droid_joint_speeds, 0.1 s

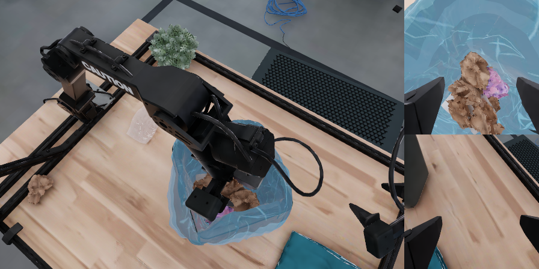R joints -49 47 46 -48 -16 -17, 153 -271 194, 31 60 -74, 89 -45 0, 79. L joints 3 118 121 -63 -1 0, 20 -45 210, 3 -47 -88, -100 -5 -1, 69. Camera -110 -60 710, 33 25 -91, 57 -82 -1

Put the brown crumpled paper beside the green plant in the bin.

[0.00, 0.00, 0.00, 0.00, 0.00, 0.00, 0.00, 0.00, -0.34, 0.07, -0.46, -0.34, -0.36, 0.00]
